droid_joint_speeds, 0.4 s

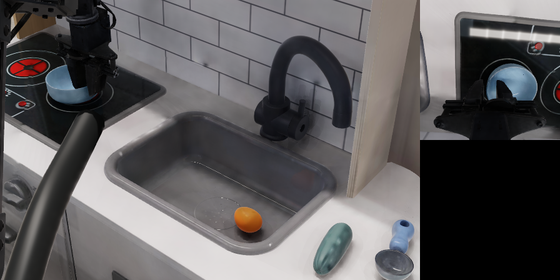R joints 38 39 -21 0 73 33, 333 277 91, 0 1 -100, -10 99 1, 21. Camera -147 -350 548, 62 54 -58, 66 -75 0

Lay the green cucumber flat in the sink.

[-0.07, -0.17, -0.06, 0.01, 0.24, -0.08, 0.19]
